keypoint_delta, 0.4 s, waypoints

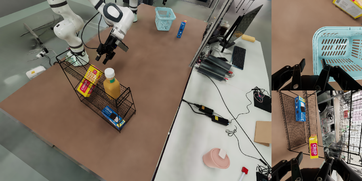R -186 550 615, -51 63 -59, -41 -78 -47, 70. L 430 640 1922, 0 100 -9, 5 -9 -100, 59. Camera 865, 6 81 58, 100 -7 0

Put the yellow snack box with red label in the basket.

R472539465501503503497496499 L500556494500501505499500496
